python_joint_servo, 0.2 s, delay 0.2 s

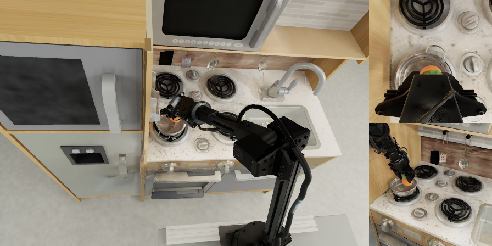R joints 25 27 15 -26 26 49, 371 142 151, 42 -2 -91, -3 -100 1, 33. Camera 3 250 767, 47 -18 -86, -9 -98 16
arm.servo_j([0.440, 0.470, 0.266, -0.451, 0.453, 0.854])
arm.gripper.move(0.033)

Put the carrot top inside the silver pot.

arm.servo_j([0.479, 0.510, 0.284, -0.524, 0.394, 0.937])
arm.gripper.move(0.000)
